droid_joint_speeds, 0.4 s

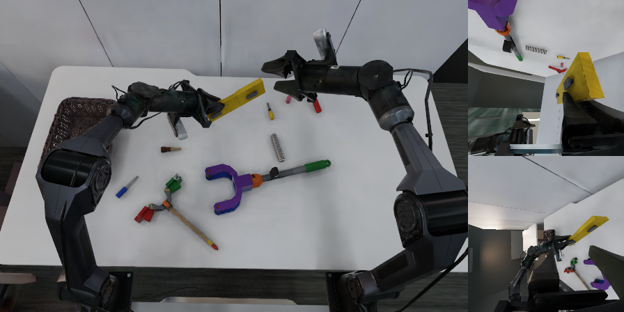R joints 7 101 -90 59 54 -1, 445 -98 344, 42 78 -46, -3 -50 -87, 66. L joints -13 121 -87 -73 48 -85, 466 38 196, 28 -81 -52, 90 41 -15, 15. Camera -9 15 903, 41 -3 -91, -1 -100 3

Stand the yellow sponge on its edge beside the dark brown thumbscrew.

[0.00, 0.00, 0.00, 0.00, 0.00, 0.00, 0.33, 0.08, 0.21, -0.09, 0.19, 0.02, 0.18, 1.00]
